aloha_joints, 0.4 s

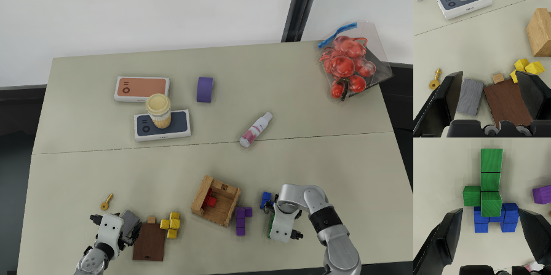R joints -80 -63 80 23 -16 -54 63, 288 -187 60, -1 1 -100, 22 98 1, 61. L joints 15 53 42 -46 -67 66 -9, 249 217 127, 78 -29 -56, -35 -94 -1, 60. Camera 48 -8 1058, 43 3 -90, 3 -100 -2
[0.266, 0.917, 0.742, -0.809, -1.165, 1.145, -0.161, 0.73, -1.405, -1.099, 1.398, 0.406, -0.276, -0.936, 1.091, 0.75]

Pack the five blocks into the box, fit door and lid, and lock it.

[0.266, 0.917, 0.742, -0.809, -1.165, 1.145, -0.161, 0.73, -1.391, -1.111, 1.400, 0.414, -0.303, -0.950, 1.071, 0.76]
